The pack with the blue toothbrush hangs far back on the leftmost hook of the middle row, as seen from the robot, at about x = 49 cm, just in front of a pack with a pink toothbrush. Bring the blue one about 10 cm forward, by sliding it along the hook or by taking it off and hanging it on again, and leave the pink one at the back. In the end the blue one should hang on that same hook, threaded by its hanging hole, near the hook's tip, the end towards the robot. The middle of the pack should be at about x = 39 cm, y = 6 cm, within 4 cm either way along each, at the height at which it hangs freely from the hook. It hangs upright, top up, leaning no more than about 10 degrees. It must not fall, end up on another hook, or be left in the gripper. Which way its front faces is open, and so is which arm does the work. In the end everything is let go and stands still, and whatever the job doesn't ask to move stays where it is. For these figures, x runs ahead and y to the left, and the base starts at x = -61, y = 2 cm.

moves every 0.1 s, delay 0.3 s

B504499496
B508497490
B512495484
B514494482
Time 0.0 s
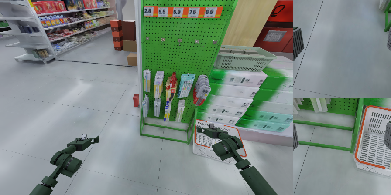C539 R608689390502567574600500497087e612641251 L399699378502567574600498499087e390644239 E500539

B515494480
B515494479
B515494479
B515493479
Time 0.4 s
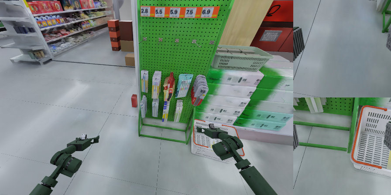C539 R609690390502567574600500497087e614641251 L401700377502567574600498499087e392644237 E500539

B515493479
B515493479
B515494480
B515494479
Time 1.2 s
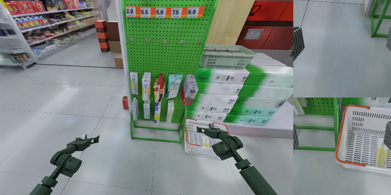C539 R612686394502567574600500497087e617638255 L403696381502567574600498500087e395641240 E500539

B515493480
B515494480
B515494479
B515494479
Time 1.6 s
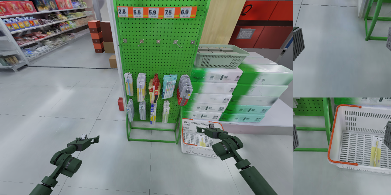C539 R608689387502567574600500497087e612640248 L399699375502567574600498499087e390643235 E500539

B515494479
B515494479
B515494479
B515494479
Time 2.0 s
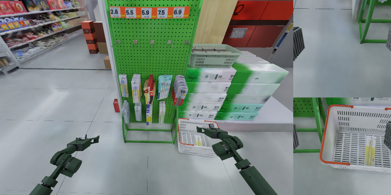C540 R607689391502567574600500497087e613640252 L399699379502567574600498499087e390643238 E500539

B515493479
B515493479
B515493480
B516494480
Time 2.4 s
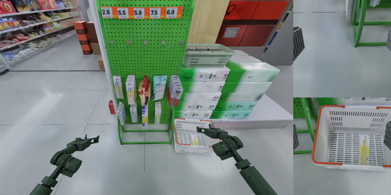C539 R608686393502567574600500497087e613637254 L399696381502567574600498499087e390640241 E500539

B516494479
B516494479
B515494479
B515494479
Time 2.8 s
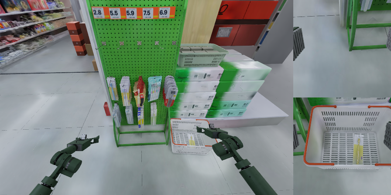C540 R608691387502567574600500496087e612643248 L400701376503567574600498498087e390645236 E500539

B515494479
B515494480
B515494479
B515494479
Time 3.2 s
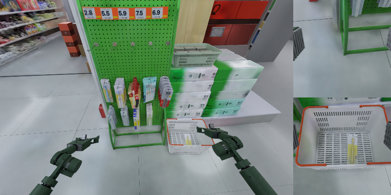C539 R606691393502567574600500497087e610642254 L397701382502567574600498499087e388645241 E500539

B515494479
B515494479
B515494480
B515494479
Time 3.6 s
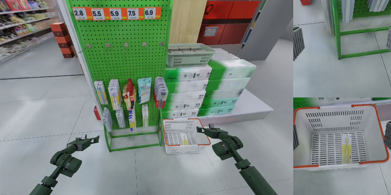C540 R613690388502567574600500497087e618641249 L404700376502567574600498499087e396644236 E500539

B511495485
B508497491
hold
hold
